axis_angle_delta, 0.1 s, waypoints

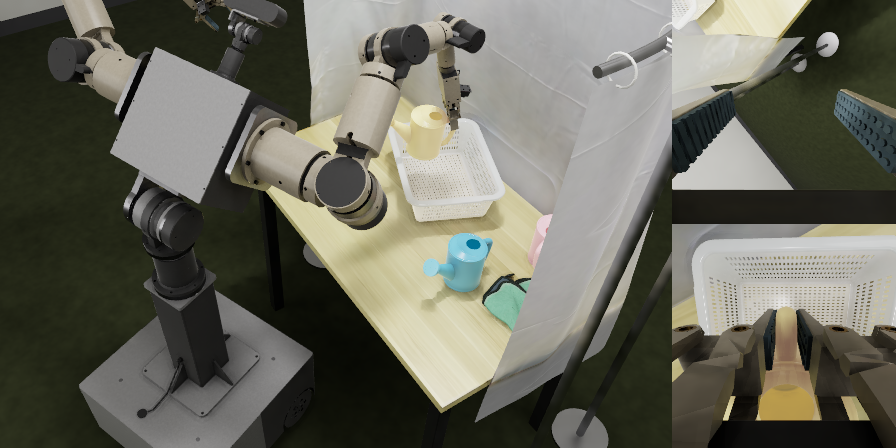R 717 -377 221, 19 -12 -97, -72 -69 -6, 15. L 599 308 335, 45 -35 -82, -37 76 -53, 76. Base. Camera -649 -994 1349, 56 41 -72, 59 -80 0

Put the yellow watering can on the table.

right position: -3.0 4.0 0.0; rotation: 0.05 0.07 1.00 6.4; gripper: 0.0
left position: 0.0 0.0 0.1; rotation: -0.35 0.50 0.80 0.2
base: 0.0 0.0 0.0
